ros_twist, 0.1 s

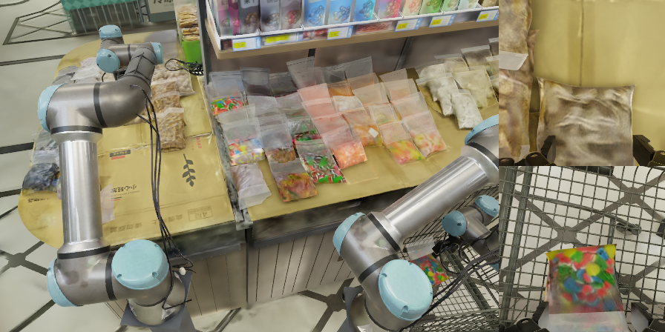R 367 -701 -260, -7 7 -100, -41 91 9, 88. L 767 624 85, -1 0 -100, -39 92 1, 82. Camera -319 22 924, 67 6 -74, 9 -100 1

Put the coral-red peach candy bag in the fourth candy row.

right_twist: {linear: {x: 0.000, y: 0.000, z: 0.000}, angular: {x: 0.00, y: 0.00, z: 0.00}}
right_gripper: {position: 0.088}
left_twist: {linear: {x: -0.225, y: -0.002, z: 0.103}, angular: {x: 0.00, y: -0.01, z: -0.87}}
left_gripper: {position: 0.087}
